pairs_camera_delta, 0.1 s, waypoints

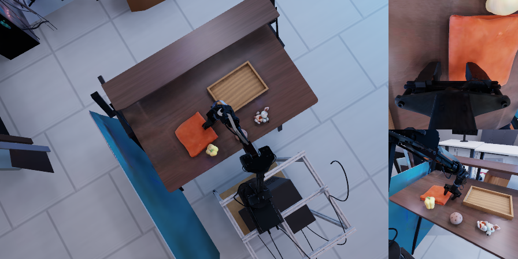R 65 -22 1170, -34 36 87, -70 51 -49, 37. Camera 1171, 0 -12 -99

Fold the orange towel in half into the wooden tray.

position x=+1 y=+2 z=+7 rotation rx=-0.2 ry=+0.3 rz=+0.2 grip=-17
